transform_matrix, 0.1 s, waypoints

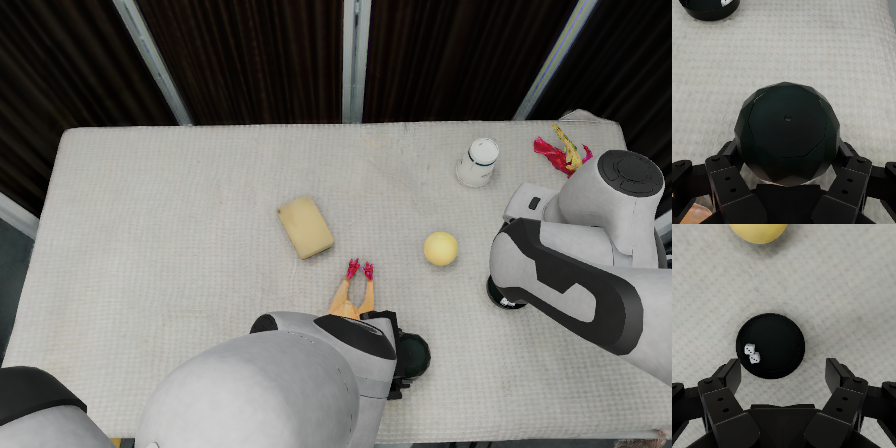R 520 -258 88, -1 -1 -100, 91 -42 0, 71. L 350 -66 31, 14 -60 -79, -97 -24 0, 69. Camera 216 24 886, 39 6 -92, 14 -99 0
right matrix: 0.424 0.906 -0.009 0.520 0.905 -0.424 -0.008 -0.258 -0.011 -0.005 -1.000 0.088; gripper: 0.071
left matrix: 0.188 -0.972 0.142 0.350 -0.767 -0.236 -0.597 -0.066 0.613 0.004 -0.790 0.031; gripper: 0.069

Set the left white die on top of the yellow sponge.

right matrix: 0.434 0.901 -0.007 0.520 0.901 -0.434 0.002 -0.258 -0.002 -0.007 -1.000 0.088
left matrix: 0.171 -0.976 0.133 0.356 -0.767 -0.216 -0.604 -0.072 0.619 0.001 -0.786 0.014; gripper: 0.029
